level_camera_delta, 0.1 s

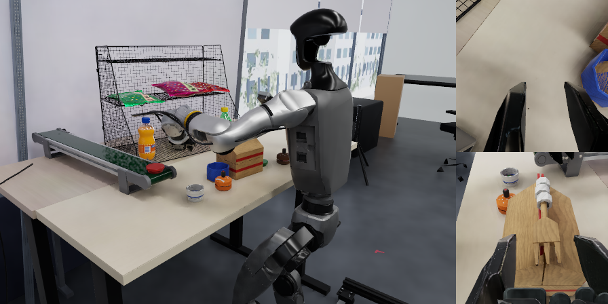R 91 298 1155, -68 41 -61, -67 1 75, 46. L -129 340 1037, 11 70 70, 99 1 -15, 28. Camera 443, 0 32 95, 100 -1 0

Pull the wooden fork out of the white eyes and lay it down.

R499499498500500501501 L500500500500500500501
